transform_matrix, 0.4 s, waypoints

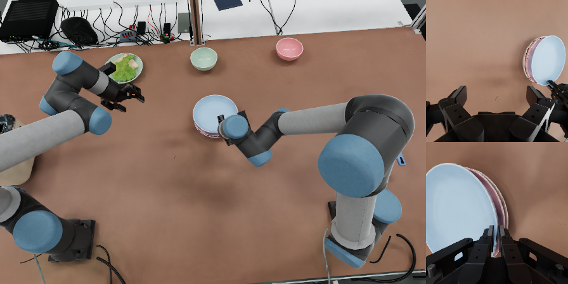R 385 -72 76, 44 9 -89, -85 -27 -45, 7. L 446 267 224, 5 -45 -89, 9 -89 45, 85. Camera -169 -9 1077, 45 -1 -89, -7 -100 -2
right matrix: 0.278 -0.853 0.442 0.385 -0.960 -0.266 0.092 -0.072 0.039 -0.450 -0.892 0.076; gripper: 0.007
left matrix: 0.994 0.094 0.054 0.446 0.108 -0.888 -0.446 0.267 0.006 0.449 -0.893 0.224; gripper: 0.085

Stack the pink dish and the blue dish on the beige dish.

right matrix: 0.287 -0.850 0.441 0.384 -0.957 -0.274 0.096 -0.072 0.039 -0.449 -0.893 0.073; gripper: 0.028
left matrix: 0.994 0.095 0.054 0.446 0.109 -0.888 -0.447 0.267 0.006 0.450 -0.893 0.224
